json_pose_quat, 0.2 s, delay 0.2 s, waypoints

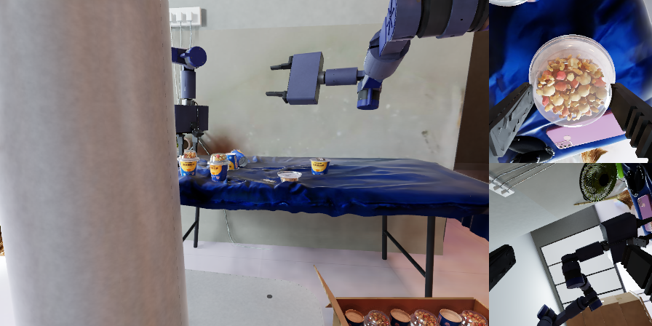R 463 -131 319, 30 95 0, -36 11 -93, 82. L 412 140 97, 2 5 -100, -91 42 0, 53. Camera -411 -202 217, 97 18 -18, 18 -98 0
{"right": {"position": [0.463, -0.131, 0.319], "rotation": [0.707, -0.665, 0.239, 0.030], "gripper": 0.082}, "left": {"position": [0.412, 0.140, 0.097], "rotation": [0.022, -0.537, 0.843, 0.016], "gripper": 0.053}}

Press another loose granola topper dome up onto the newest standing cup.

{"right": {"position": [0.464, -0.131, 0.320], "rotation": [0.705, -0.667, 0.238, 0.028]}, "left": {"position": [0.412, 0.139, 0.095], "rotation": [0.020, -0.538, 0.842, 0.014], "gripper": 0.049}}
